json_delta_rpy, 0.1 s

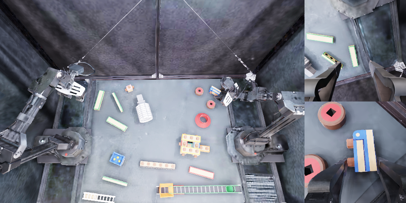R 313 -359 14, 43 56 -71, 79 -61 0, 43. L 189 402 236, 0 0 -100, 34 94 0, 56. Camera -188 18 1056, 40 2 -92, 0 -100 -2

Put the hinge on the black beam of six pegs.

{"right": {"rotation": {"roll": 0.2, "pitch": -0.2, "yaw": 0.0}, "grip": 0.00}}
